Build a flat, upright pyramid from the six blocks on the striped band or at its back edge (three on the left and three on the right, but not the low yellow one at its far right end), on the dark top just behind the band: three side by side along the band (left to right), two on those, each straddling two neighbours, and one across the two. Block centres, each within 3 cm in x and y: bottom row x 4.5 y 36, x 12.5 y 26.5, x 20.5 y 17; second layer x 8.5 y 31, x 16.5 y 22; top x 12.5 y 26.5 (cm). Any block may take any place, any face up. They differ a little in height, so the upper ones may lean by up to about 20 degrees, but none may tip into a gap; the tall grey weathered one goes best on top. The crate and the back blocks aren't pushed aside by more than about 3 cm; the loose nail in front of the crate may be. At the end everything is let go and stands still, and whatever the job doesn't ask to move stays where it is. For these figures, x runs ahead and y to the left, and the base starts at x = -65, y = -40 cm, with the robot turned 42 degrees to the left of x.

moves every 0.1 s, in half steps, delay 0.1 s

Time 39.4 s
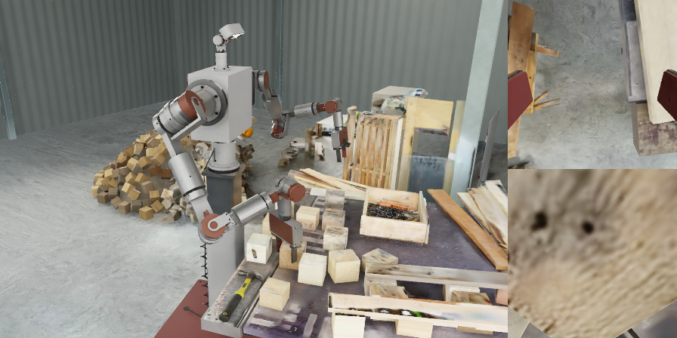C520 R533725627506600505556501417085e467671575 L620695831514599492455500411084e536645864 E500557

R523498512
R525498513499502498500
R527498513
R527500513500504500500
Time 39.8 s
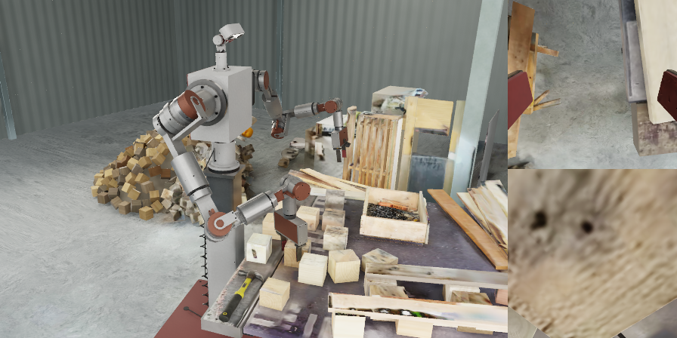C520 R538725630507600505556500417085e471671578 L620695831514599492455500411084e536645864 E500557

R527498513
R526498511500502500500
R528498508
R530498508500504500500
